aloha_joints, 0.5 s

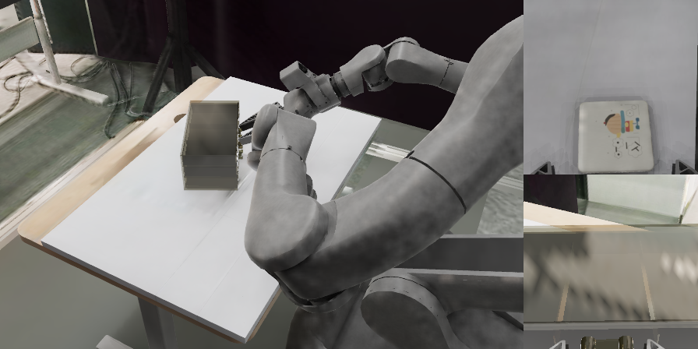R joints -63 -20 -4 -116 8 -41 21, 571 -135 86, 74 41 -53, 48 -88 0, 46. L joints 9 52 71 -122 -36 53 -22, 384 -17 36, 10 -52 -85, -98 -20 0, 73. Camera 56 753 811, 36 -68 -64, -88 -48 1
[0.162, 0.909, 1.243, -2.135, -0.626, 0.922, -0.380, 0.61, -1.092, -0.356, -0.063, -2.029, 0.141, -0.721, 0.375, 0.38]

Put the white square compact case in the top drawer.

[0.174, 0.825, 1.249, -2.085, -0.629, 0.949, -0.331, 0.60, -1.092, -0.356, -0.063, -2.029, 0.141, -0.721, 0.375, 0.40]
